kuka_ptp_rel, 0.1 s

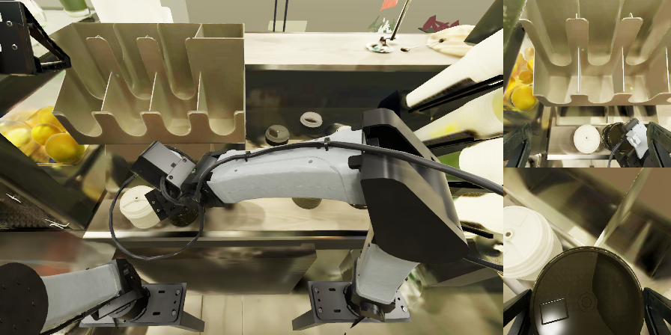R joints 69 105 75 -21 19 23, 224 173 115, 52 43 -74, 63 -78 0, 91. L joints 28 69 121 -93 21 17, 207 289 439, 79 0 -61, 1 -100 0, 98. Camera -74 -3 548, 66 -2 -75, -1 -100 1

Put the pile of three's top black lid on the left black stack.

R: PTP_REL {A1 0.05, A2 1.39, A3 -1.27, A4 1.36, A5 0.04, A6 0.04}
R: GRIP(84.0)
